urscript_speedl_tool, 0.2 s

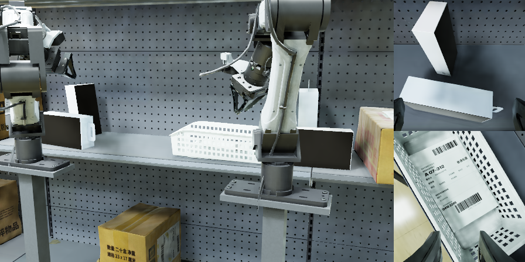R 116 156 1042, -28 84 47, 74 -13 66, 33. L -400 83 1189, 26 56 79, 95 -1 -31, 98. Camera 305, 0 21 98, 100 0 0

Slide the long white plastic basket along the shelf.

speedl(in_tool([0.092, -0.086, 0.114, 0.73, -0.33, -0.88]), a=5) # right
rq_move(171) # right
speedl(in_tool([0.000, 0.000, 0.000, 0.00, 0.00, 0.00]), a=5) # left
rq_move(0) # left
